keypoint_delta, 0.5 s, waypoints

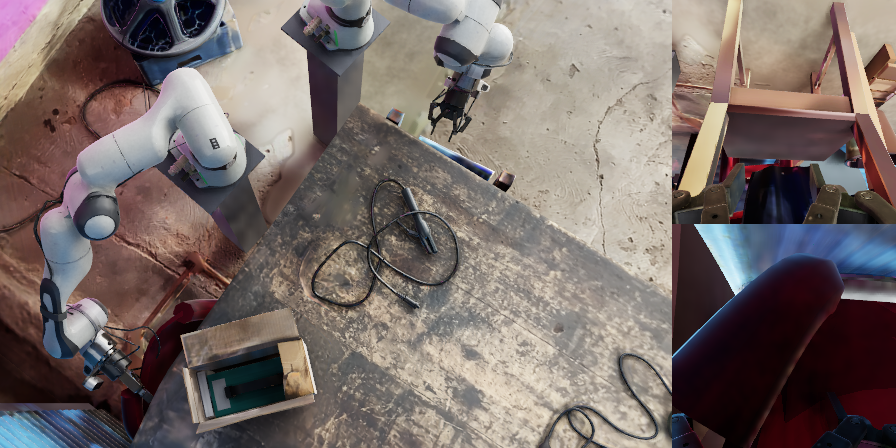R -505 2121 9, 74 16 -65, -15 99 7, 88. L 344 2301 849, -31 62 -72, 92 0 -39, 57. Camera 2015, 0 97 23, 100 0 0

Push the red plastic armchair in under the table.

R470466589503509499497507505 L500500499497500502505500498
